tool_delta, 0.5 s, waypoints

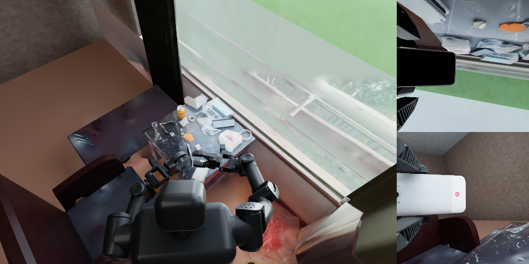R -41 1234 641, -99 -2 15, -5 98 -19, 71. L -72 1233 647, 75 15 65, 4 -98 19, 88. Camera 1420, 0 83 55, 100 0 0

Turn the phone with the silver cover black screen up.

R500500500499500499484 L503499527501500501499
